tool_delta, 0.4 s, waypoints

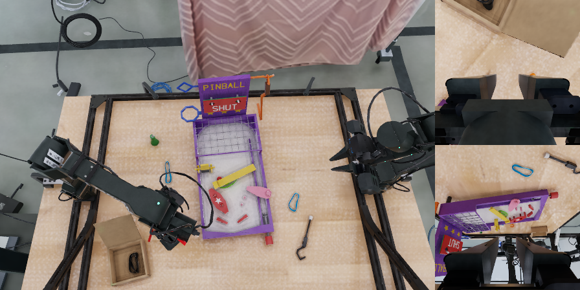R 299 777 313, -72 70 0, 0 0 -100, 24. L -196 912 195, -17 98 12, -67 -21 71, 33. Camera 997, -2 90 43, 100 2 0

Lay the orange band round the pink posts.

R500500500500500500501 L444540539501526580499
